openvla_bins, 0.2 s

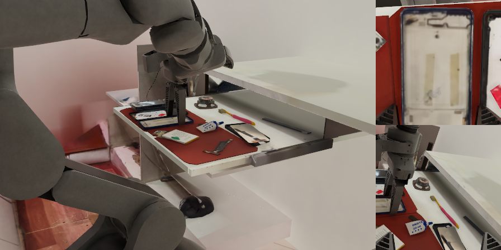R 42 -119 853, 19 9 98, 95 -28 -16, 93. L -39 -26 1210, 0 94 33, -42 -30 86, 83. Camera 389, 0 -95 -33

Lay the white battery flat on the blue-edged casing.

128 128 128 128 128 128 202 128 127 128 128 128 128 178
